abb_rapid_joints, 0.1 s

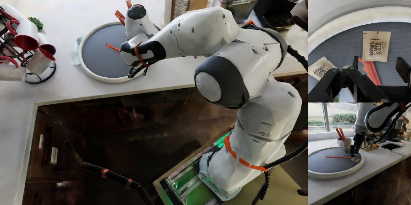R joints -6 23 9 -110 -8 146 3, 684 33 69, 22 2 -98, -8 100 0, 62. Camera 115 271 817, 35 -22 -91, -55 -84 -1
MoveAbsJ [-5.8,22.7,9.0,-109.9,-7.6,145.9,2.5], vmax, fine, tool0;
g_MoveTo 61.9;

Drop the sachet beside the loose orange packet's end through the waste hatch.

MoveAbsJ [-5.5,26.1,8.7,-109.1,-8.3,149.8,2.5], vmax, fine, tool0;
g_MoveTo 62.4;
